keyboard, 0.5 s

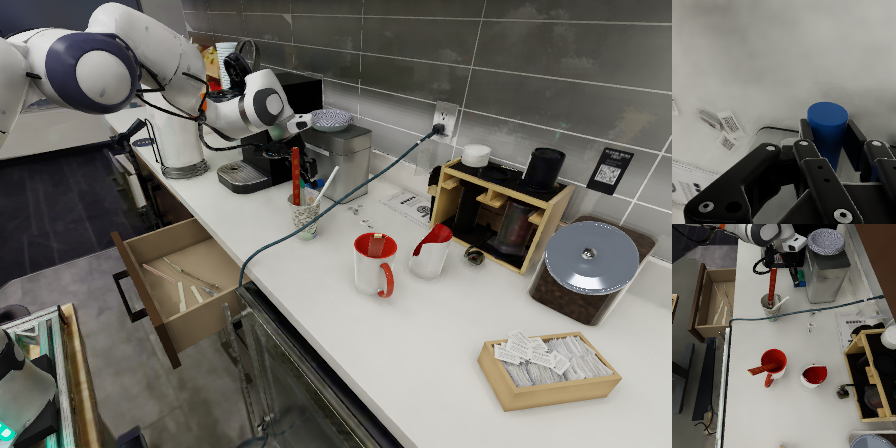R -76 460 926, 38 93 -3, -62 27 74, 28. Camera 722, 0 55 83, 100 -1 0

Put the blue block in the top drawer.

> f1 x28
